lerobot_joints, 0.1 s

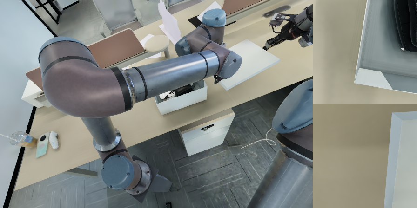R joints 89 -43 53 -110 -62 -49, 842 -53 431, 16 46 -87, -78 60 17, 0. L joints 63 -72 95 -115 -90 11, 597 137 414, 3 -3 -100, 60 80 0, 88. Camera 88 -1 1012, 35 45 -82, 49 -84 -25
{"right_j1.pos": 88.8, "right_j2.pos": -42.9, "right_j3.pos": 53.0, "right_j4.pos": -109.6, "right_j5.pos": -62.3, "right_j6.pos": -48.6, "right_grip.pos": 0, "left_j1.pos": 63.4, "left_j2.pos": -71.8, "left_j3.pos": 94.9, "left_j4.pos": -114.8, "left_j5.pos": -90.2, "left_j6.pos": 11.0, "left_grip.pos": 100}

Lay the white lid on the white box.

{"right_j1.pos": 90.6, "right_j2.pos": -45.3, "right_j3.pos": 57.4, "right_j4.pos": -112.7, "right_j5.pos": -62.7, "right_j6.pos": -46.3, "right_grip.pos": 0, "left_j1.pos": 64.8, "left_j2.pos": -74.0, "left_j3.pos": 97.6, "left_j4.pos": -116.0, "left_j5.pos": -90.2, "left_j6.pos": 13.1, "left_grip.pos": 100}
